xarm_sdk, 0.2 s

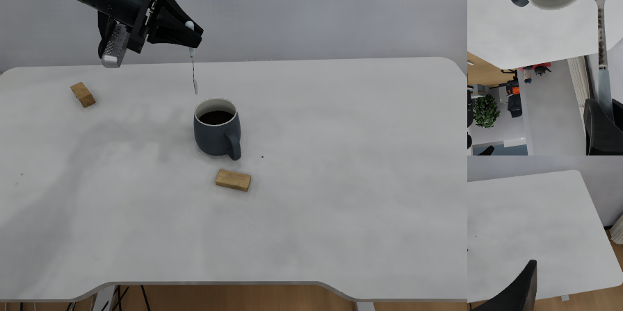R 97 -330 368, 76 -10 -65, -16 -99 -3, 100. L 438 62 232, -2 -84 -54, 98 -11 15, 10. Camera 6 -1 469, 63 1 -77, -2 -100 -3
right.set_servo_cartesian([97.2, -329.8, 368.3, -177.4, -49.6, -11.1])
right.set_gripper_position(850)
left.set_servo_cartesian([438.2, 61.9, 231.9, 164.5, 56.3, 70.4])
left.set_gripper_position(87)

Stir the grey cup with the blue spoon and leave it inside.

right.set_servo_cartesian([97.2, -329.8, 368.4, -177.5, -49.6, -11.1])
left.set_servo_cartesian([428.9, 37.6, 232.0, 181.7, 61.0, 87.6])
left.set_gripper_position(0)
